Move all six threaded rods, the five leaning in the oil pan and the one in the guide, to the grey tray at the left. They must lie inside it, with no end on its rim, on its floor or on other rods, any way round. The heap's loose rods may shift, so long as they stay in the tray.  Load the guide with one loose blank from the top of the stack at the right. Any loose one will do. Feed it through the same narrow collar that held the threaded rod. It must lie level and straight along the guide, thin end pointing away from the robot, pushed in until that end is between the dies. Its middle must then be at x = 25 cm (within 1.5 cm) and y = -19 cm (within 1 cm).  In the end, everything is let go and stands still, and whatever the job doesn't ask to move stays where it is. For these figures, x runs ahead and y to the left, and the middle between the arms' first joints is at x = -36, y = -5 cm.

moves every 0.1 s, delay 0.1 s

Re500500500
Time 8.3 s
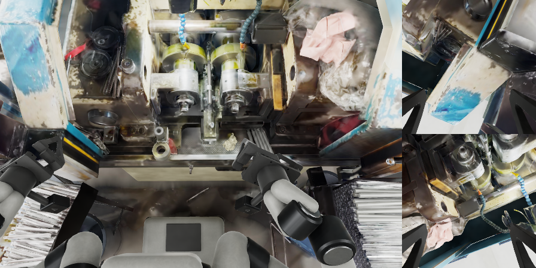C570 R533656294499564577411464529089e574683205 L409655294500562578415541467089e373684204

R502500502e500500501
R504499505500501501500e501501503
R505499508500501502500e501501504
R507498510501502503500e502501505
R508497513501502504500e502501506
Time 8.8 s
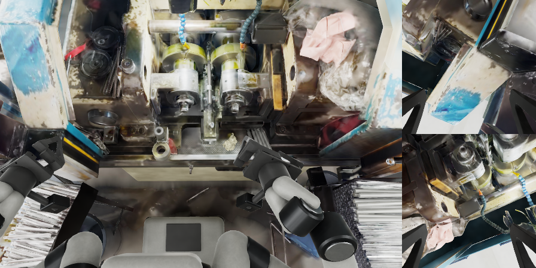C570 R534657296498565576412463530089e574683207 L409655294500562578415541467089e373684204

R509496515501502505500e503501508
R510496517501502505500e503501510
R510496519501503506500e503501511
R511496520502503506500e503501511
R512496522502503506500e503501512
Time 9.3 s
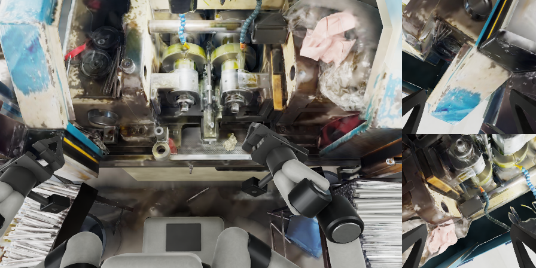C570 R538657304495565576416456532089e576683211 L409655294500562578415541467089e373684204

R512497524501503506500e503500514
R511498525501503507500e504499515
R510498526501503507500e503499515
R510499528501503506500e503498517
R509499529501502505500e503497518
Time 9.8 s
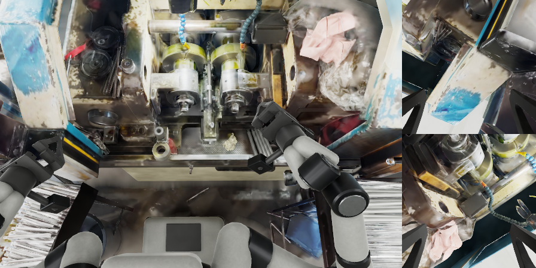C570 R543658316492565576422448536089e577682218 L409655294500562578415541467089e373684204

R507499529501502505500e503497518
R505501530501503506500e502496518
R502502530501502505500e502496519
R501503530500502504500e502495519
R499503530500502503500e501493520
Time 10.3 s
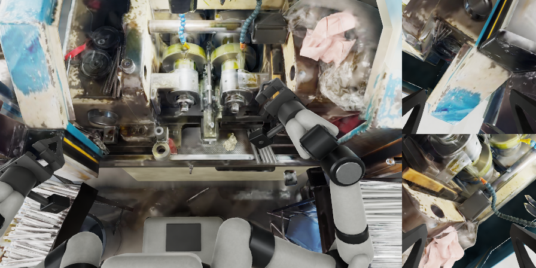C570 R545662331489565575428443539089e579680227 L409655294500562578415541467089e373684204

R496503530500501503500e501492520
R493506529e500492519
R491506528501501501500e500491518
R488507526500500500500e499490518
R486508524500499499500e498489518
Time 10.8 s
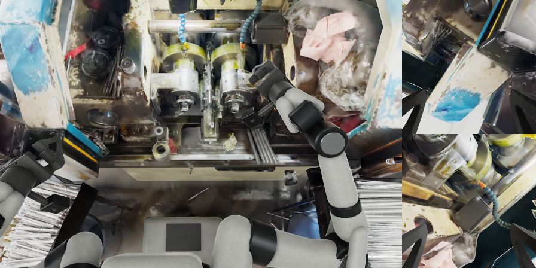C570 R541669347488568573429443541089e579676237 L409655294500562578415541467089e373684204

R485507523501499498500e498488517
R482509521501499497500e497487516
R481509519501499497500e497486516
R480510516501498496500e496486515
R479510514501497495500e496485514
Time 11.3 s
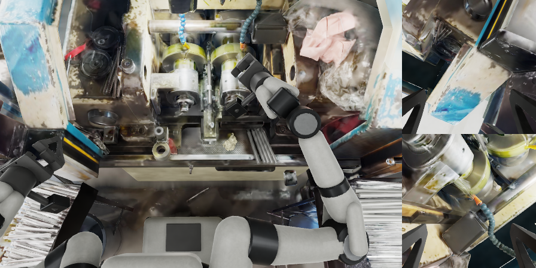C570 R532677356490570571425448540089e578669245 L409655294500562578415541467089e373684204

R478511511501497494500e495485513
R478510509502496493500e495485511
R478510506503496493500e495484510
R479512504503496493500e495484508
R480513501502495492500e495484507
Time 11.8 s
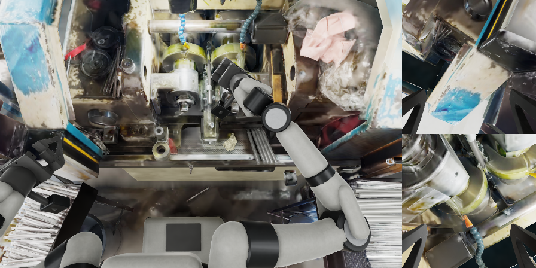C570 R522686359493571570417457535089e576663250 L409655294500562578415541467089e373684204

R481512500503495492500e494484507
R482511498503495492500e494484505
R483512495503494491500e495485504
R486512494503494491500e495485503
R487512493504494492500e495485502
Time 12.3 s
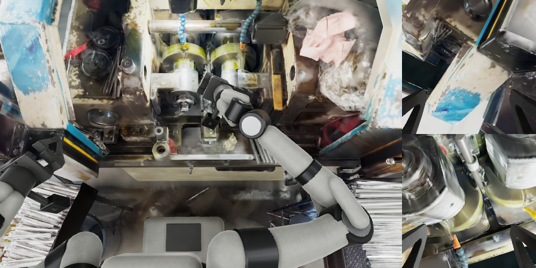C570 R513696356498571571408471526089e573655252 L409655294500562578415541467089e373684204

R489511492504494492500e495486501
R490511491503494492500e495487501
R492510491503494492500e495487501
R493510491503494492500e495488500
R494509491503494493500e496489499
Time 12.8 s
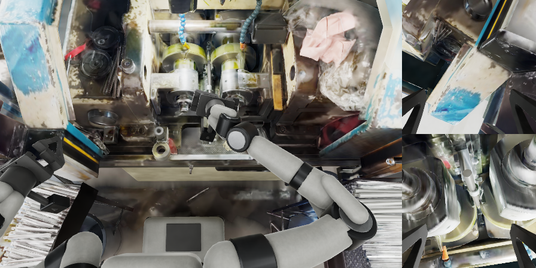C570 R509706349501569573402486515089e571648252 L409655294500562578415541467089e373684204

R495508491503494494500e496490499
R496508491502494494500e497490498
R497507491502495494500e497491499
R498505493503495495500e497492499
R497505493502496496500e498493499
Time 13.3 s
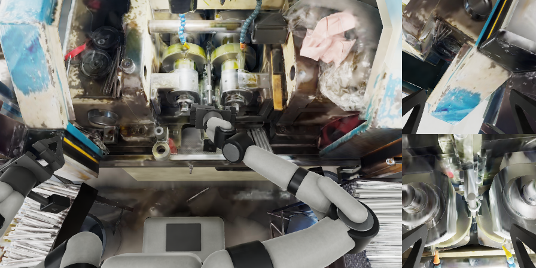C570 R508712343502567574400497505089e569644251 L409655294500562578415541467089e373684204

R499504495502497497500e498495499
R498502496502497498500e498496499
R499501497501498498500e499497499
R499500499e499498500
Re499499500
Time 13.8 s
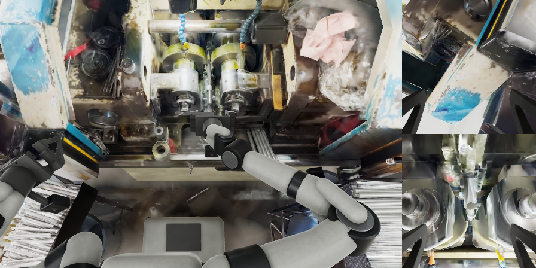C570 R508714341501566575400500502089e569642250 L409655294500562578415541467089e373684204

hold
hold
hold
hold
hold
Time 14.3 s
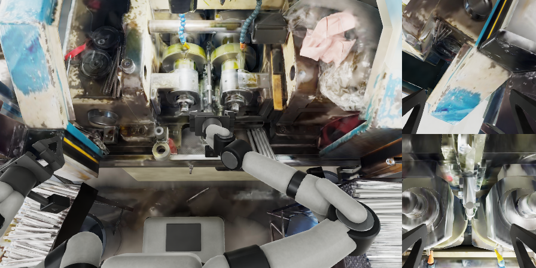C570 R507714341501566575400501501089e569642251 L409655294500562578415541467089e373684204

hold
R500501502500500500460
R500502503500500500460
R500504506500499500460
R499506509500499500472
R498508511500499501488
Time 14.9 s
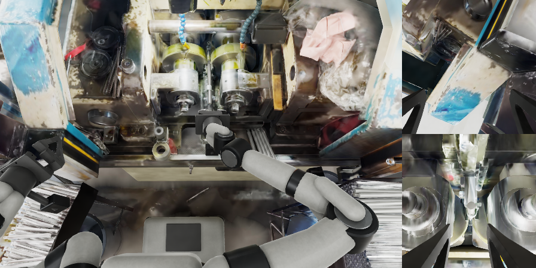C570 R508715344502565576400501502029e568643252 L409655294500562578415541467089e373684204

R497510511
R497511512
R497511512
R496510511
R496510511
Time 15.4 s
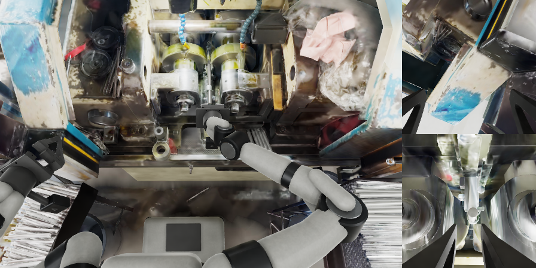C570 R508718350502565576400501502026e566647256 L409655294500562578415541467089e373684204

R497510511
R497509511
R497509510
R497509510
R497508509
